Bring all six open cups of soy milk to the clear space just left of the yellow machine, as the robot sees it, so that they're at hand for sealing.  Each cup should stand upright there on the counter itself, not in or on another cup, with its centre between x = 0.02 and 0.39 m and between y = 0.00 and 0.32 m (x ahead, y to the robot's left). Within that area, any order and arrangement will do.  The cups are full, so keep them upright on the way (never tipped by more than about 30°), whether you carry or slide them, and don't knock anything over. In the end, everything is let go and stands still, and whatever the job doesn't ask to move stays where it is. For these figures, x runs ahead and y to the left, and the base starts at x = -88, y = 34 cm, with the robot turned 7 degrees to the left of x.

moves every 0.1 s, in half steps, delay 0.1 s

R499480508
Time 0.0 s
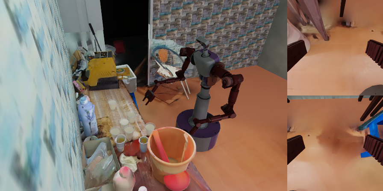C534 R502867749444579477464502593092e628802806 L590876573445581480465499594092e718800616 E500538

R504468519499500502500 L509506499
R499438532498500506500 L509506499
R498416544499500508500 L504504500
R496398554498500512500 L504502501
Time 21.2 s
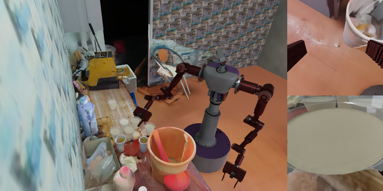C534 R479796569445542428421501561072e572798693 L678876474463581455422499563092e767800576 E445540

R500480500500500500495
R500474500500500500507
R500482500
R500494500
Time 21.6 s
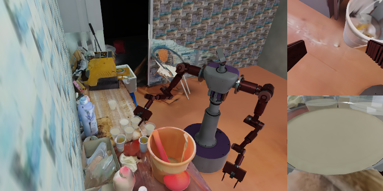C534 R480793569445543428421500561072e571798692 L678876474463581455422499563092e767800576 E445540

hold
hold
R493500518
R485500537
R473500567500504502500
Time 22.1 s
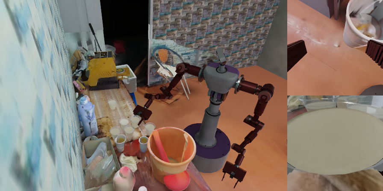C534 R479793573445543428421501561072e570797696 L678876474463581455422499563092e767800576 E445540

R463502588500506502500
R454500610500510500500
R451500622500512500500
R451502624500514500500
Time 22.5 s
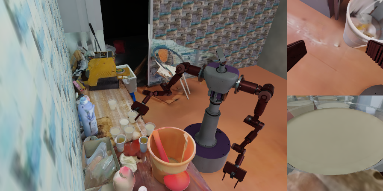C534 R469793594440542432425501566072e571794710 L678876474463581455422499563092e767800576 E445540

R453504622502516500500
R451502626502518500500
R451500624500520500500
R451502624500522500500
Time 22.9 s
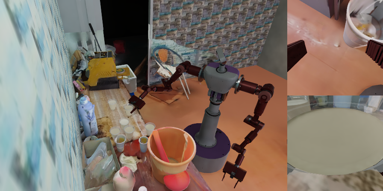C534 R460793617433542439433500574072e574790723 L678876474463581455422499563092e767800576 E445540

R449502626500522502500
R451502622500522500500
R451502624500522500500
R445500622500522500500
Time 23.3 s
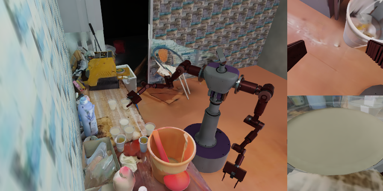C534 R448793647423542452448501585072e579786732 L678876474463581455422499563092e767800576 E445540

R436502618502522500500
R426500607502522500500
R416500603500522500500
R405498590498520502500
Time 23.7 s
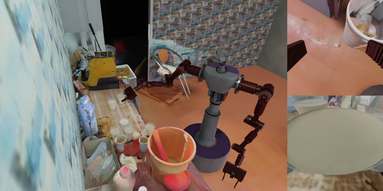C534 R433794671416543466462500593072e575784734 L678876474463581455422499563092e767800576 E445540

R395496580500520502500
R386498562500518500500
R380496549500518500500
R375498537500516500500
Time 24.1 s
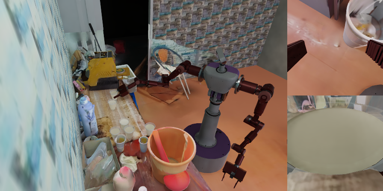C534 R409795686412543479476500597072e561781728 L678876474463581455422499563092e767800576 E445540

R373496527500514502500
R381496523500510500500
R385494521498506500500
R413500516
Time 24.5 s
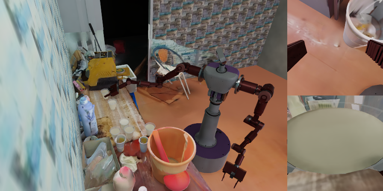C534 R386795690411543485483500599072e545776719 L678876474463581455422499563092e767800576 E445540

R440508510
R472512503
R494514502
R500510500
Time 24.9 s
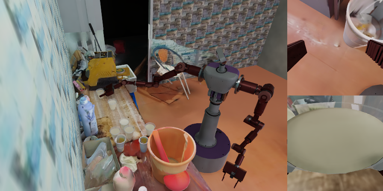C534 R376796692410541485484501599072e535770713 L678876474463581455422499563092e767800576 E445540

hold
hold
hold
R500502500502500500521
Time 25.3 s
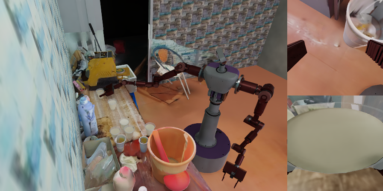C534 R375796692410541485484501599072e535770713 L678876474463581455422499563092e767800576 E445540

R500502500500500500521
R500500500500500500506
hold
R516490503
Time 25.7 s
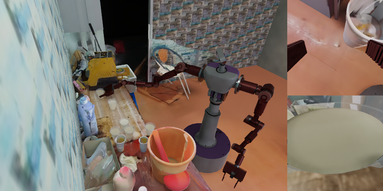C534 R375796692410541485484500599092e536771714 L678876474463581455422499563092e767800576 E445540

R532480505
R556464512
R577452515
R591446517
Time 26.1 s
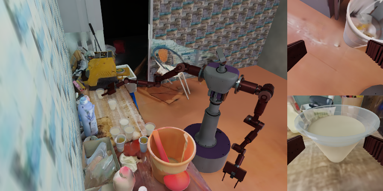C534 R384790693410541485484501599092e542773720 L679876474463581455422499562092e767800576 E445540

R601440516
R596454494502498500500
R589466465502496500500
R586488437502494498500
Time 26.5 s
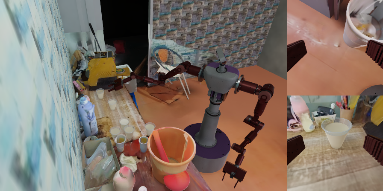C534 R406777692410541484483500598092e556778729 L678876474463581455422499563092e767800576 E445540

R581500413500494500500
R578504403500494500500
R576504403500494500500
R578502401500494500500
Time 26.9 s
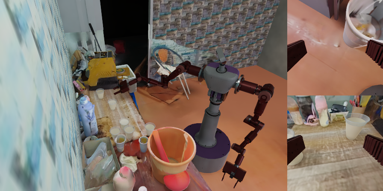C534 R423777673411541481479500598092e564785726 L678876474463581455422499563092e767800576 E445540

R578502401500494498500
R572502409500494500500
R563502419
R548502438500498500500
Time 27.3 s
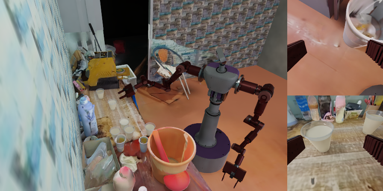C534 R437777656412541478475500597092e569790719 L678876474463581455422499563092e767800576 E445540

R532500457
R515500479
R504500496
hold
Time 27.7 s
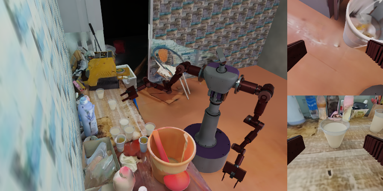C534 R443778648412541477474500597092e572793714 L678876474463581455422499563092e767800576 E445540

hold
R482512497500498498500
R464522493
R443534488
R429544483
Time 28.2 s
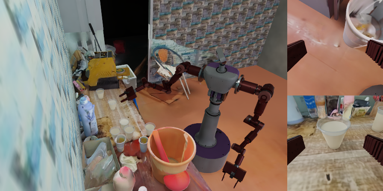C534 R437781647413542476474501597092e569792713 L678876474463581455422499563092e767800576 E445540

R427548481
R429548479
R441540482
R451532486
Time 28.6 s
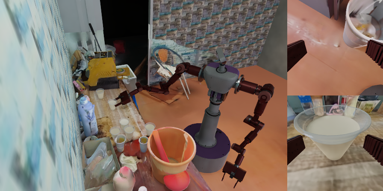C534 R422792643413542476474501597092e562791707 L678876474463581455422499563092e767800576 E445540

R468520491500498500495
R480510493500498500495
R490506498500500500493
R498502498500500500493
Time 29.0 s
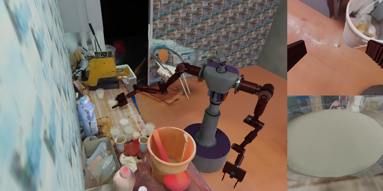C534 R416796641413542475473501596086e559790704 L678876474463581455422499563092e767800576 E445540

R500500498500500500493
R500498500500500500493
R500500500500500500493
R500500500500500500493
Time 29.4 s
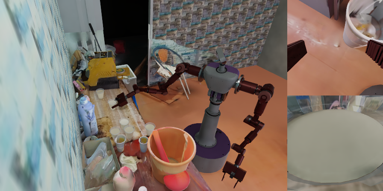C534 R416796641413542475473501596075e558790704 L678876474463581455422499563092e767800576 E445540

R500500500500500500493
R500500500500500500493
R500494500500500500495
R500488500500500500495
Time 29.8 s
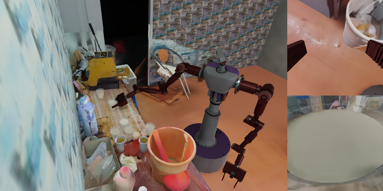C534 R416796641413542475473501596073e558790704 L678876474463581455422499563092e767800576 E445540

R500478500500500500507
R500472500
R500482498
R500494500
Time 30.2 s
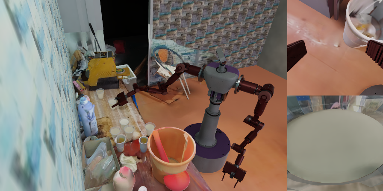C534 R416793641413543476473500596073e557790704 L678876474463581455422499563092e767800576 E445540

hold
hold
R482498507
R469498515
R443498530500506500500
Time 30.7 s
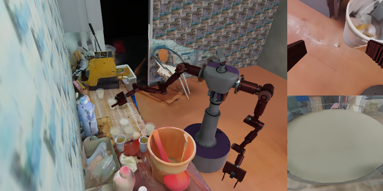C534 R413793643413543476473501596073e554788703 L678876474463581455422499563092e767800576 E445540

R426498539500510502500
R406496548500520502500
R398498554500528502500
R406498548500520502500
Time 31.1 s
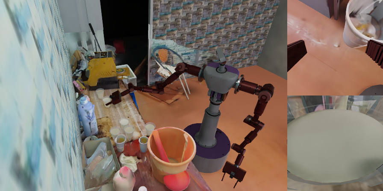C534 R395794653410543488487500599073e546783697 L678876474463581455422499563092e767800576 E445540

R414496542500510500500
R437506533
R457512522
R480516511
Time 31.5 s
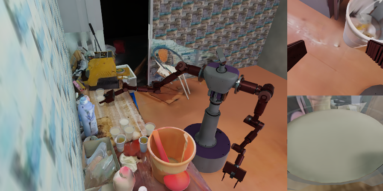C534 R381796660410543492492500600073e537778692 L678876474463581455422499563092e767800576 E445540

R494514502
R500508500
hold
hold
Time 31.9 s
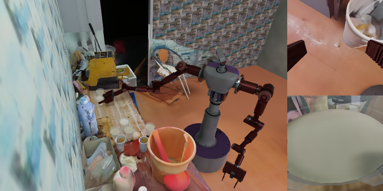C534 R380796660410542492492500600073e536777692 L678876474463581455422499563092e767800576 E445540

hold
R500500498500500500520
R500500500500500500520
R500502500500500500506
hold
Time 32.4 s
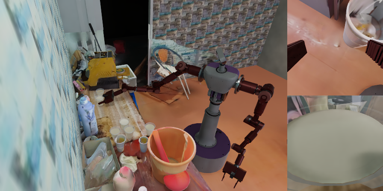C534 R380796660410542492492500600092e536777692 L678876474463581455422499563092e767800576 E445540

R516490501
R532478503
R558464506
R578450507
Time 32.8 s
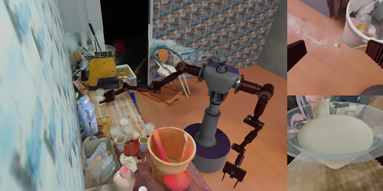C534 R387790660409542492491500600092e540780696 L678876474463581455422499563092e767800576 E445540

R594442506500494500500
R602438506500490500500
R601454482500482500500
R590472457500476500500
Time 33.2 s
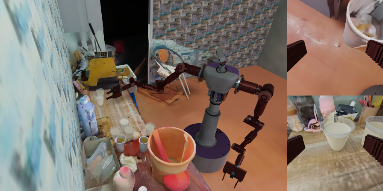C534 R407777659410541485484501599092e550785706 L678876474463581455422499563092e767800576 E445540

R587490429502470500500
R583500407502464500500
R582504399500458498500
R580504401498456500500
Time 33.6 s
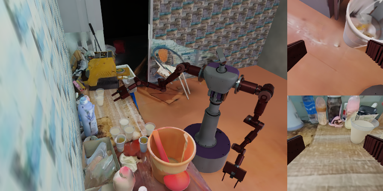C534 R425777641418542462458501591092e556785715 L678876474463581455422499563092e767800576 E445540

R580502403500456500500
R578504405500458500500
R578502405500458500500
R580502401500458498500
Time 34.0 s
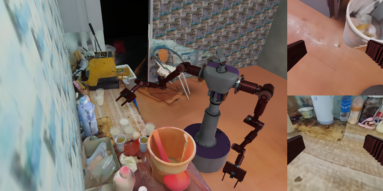C534 R443777619434541437431500572092e556783720 L678876474463581455422499563092e767800576 E445540

R580500401500460498500
R580500399498462500500
R575500409498470500500
R567500419500476500500
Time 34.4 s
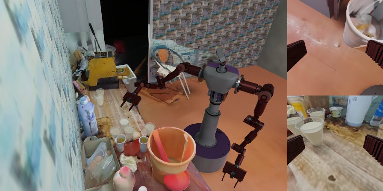C534 R459777599453541422414500552092e553783718 L678876474463581455422499563092e767800576 E445540

R550498438500484500500
R534498455500490500500
R515500479
R504500494
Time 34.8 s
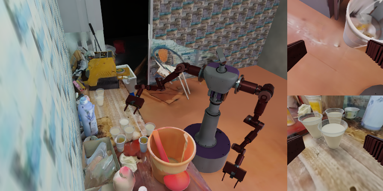C534 R467777589460541418410500544092e552784713 L678876474463581455422499563092e767800576 E445540

hold
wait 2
R493514484
R485526471
R476540451
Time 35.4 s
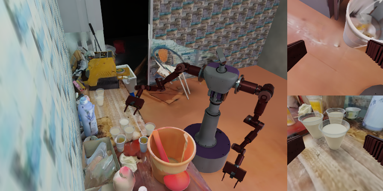C534 R466779587460541418410500543092e552785711 L678876474463581455422499563092e767800576 E445540

R469546437
R469550431500502498500
R469548433
R476540441
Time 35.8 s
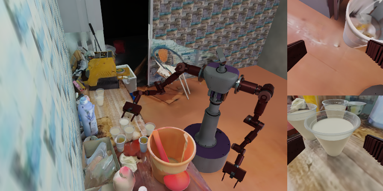C534 R458791573460542419410500544092e550787698 L678876474463581455422499563092e767800576 E445540

R480532453
R487520469498500500495
R493512478498500500495
R496506490500500500493
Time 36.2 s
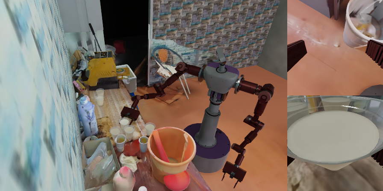C534 R455795566460541418410500544089e549788690 L678876474463581455422499563092e767800576 E445540

R500502496500500500493
R500500500500500500493
R500502500500500500493
R500500500500500500493
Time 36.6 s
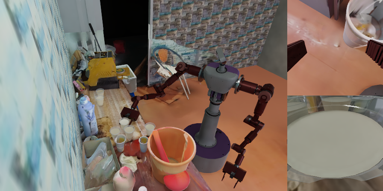C534 R455796565460541418410501544078e549788689 L678876474463581455422499563092e767800576 E445540

R500500500500500500493
R500500500500500500493
R500500500500500500493
R502494500500500500495
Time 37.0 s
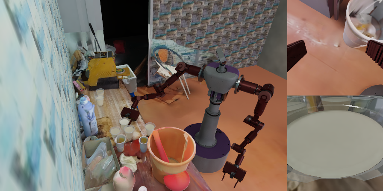C534 R455795565460541418410501544073e549788689 L678876474463581455422499563092e767800576 E445540

R500488500500500500495
R500480500500500500507
R500474500
R500482500
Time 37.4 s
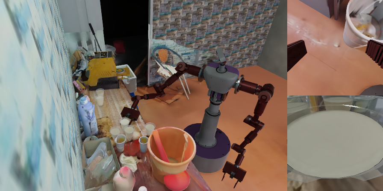C534 R456793565460542418410500544073e549788689 L678876474463581455422499563092e767800576 E445540

R498494500
hold
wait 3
R493498516
R485498535
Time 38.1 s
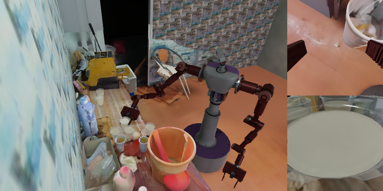C534 R455792566460542418410501544073e548787691 L678876474463581455422499563092e767800576 E445540

R475500565500504500500
R465500587500508500500
R456502610502516500500
R454504618502520500500
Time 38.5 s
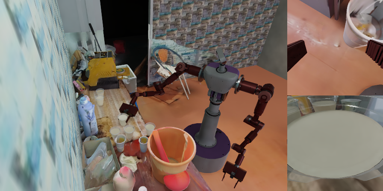C534 R448792583455542421413501549073e549786700 L678876474463581455422499562092e767800576 E445540

R451500624500524500500
R455506622500528500500
R453502624502530500500
R453502624502532500500
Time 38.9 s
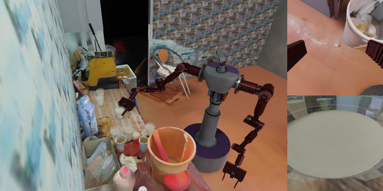C534 R438793609441542432425501566073e553785714 L678876474463581455422499562092e767800576 E445540

R451502626502534500500
R451502624502534500500
R451502624502534502500
R453500624500534502500
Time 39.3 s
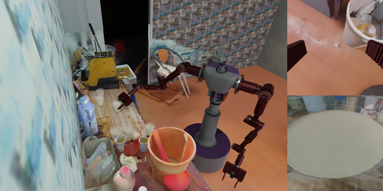C534 R427792636425542449444500583073e558785721 L678876474463581455422499563092e767800576 E445540

R455504622500532500500
R455504622502532500500
R453500624500530500500
R453500624500528500500
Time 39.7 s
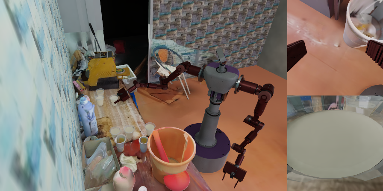C534 R418792659416542466463500593073e561785723 L678876474463581455422499563092e767800576 E445540

R455502622500526500500
R454500620500524500500
R454500616500518500500
R458500608500510500500
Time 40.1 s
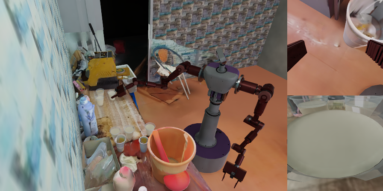C534 R408793684411542482480501598073e561784725 L678876474463581455422499563092e767800576 E445540

R471508579
R480516555
R489520526
R498518508
